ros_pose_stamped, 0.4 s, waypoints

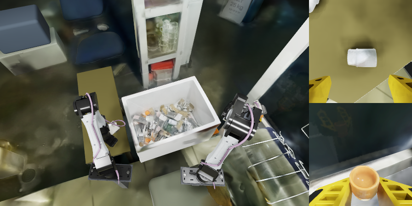R 307 -541 400, 4 -95 -32, -100 -3 -2, 28. L 242 328 109, 7 6 -100, -53 -85 -9, 72. Camera -157 3 1281, 51 2 -86, 4 -100 0
right_pose: {position: {x: 0.3074, y: -0.5405, z: 0.3998}, orientation: {x: 0.579, y: -0.569, z: 0.426, w: 0.400}}
right_gripper: {position: 0.0284}
left_pose: {position: {x: 0.2419, y: 0.3278, z: 0.1089}, orientation: {x: -0.961, y: 0.274, z: -0.025, w: 0.039}}
left_gripper: {position: 0.0722}

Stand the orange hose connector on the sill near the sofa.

right_pose: {position: {x: 0.2996, y: -0.5660, z: 0.3846}, orientation: {x: 0.566, y: -0.580, z: 0.412, w: 0.417}}
right_gripper: {position: 0.0220}
left_pose: {position: {x: 0.2431, y: 0.3299, z: 0.0785}, orientation: {x: -0.960, y: 0.279, z: -0.013, w: 0.030}}
left_gripper: {position: 0.0736}
